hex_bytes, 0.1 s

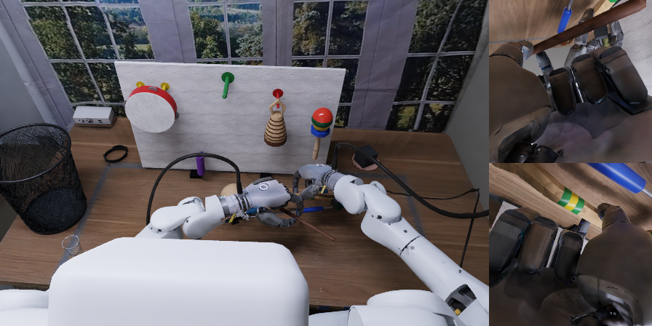R 153 865 721, -27 96 2, -5 1 -100, 15, tips -41 -156 224, -40 -180 224, -17 -149 123, 4 -150 118, 19 -160 112. L 141 812 601, 58 81 7, 52 -43 74, 6, tips -62 152 219, -63 167 220, -34 144 125, -13 145 122, 3 152 114. Camera 954, 0 71 71, 100 0 0

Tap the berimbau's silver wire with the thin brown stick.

800800800800800800FFF8008008008008008008008008008008008008008008008C381673784993B849FFF800800800800800800800800800800800800800800800
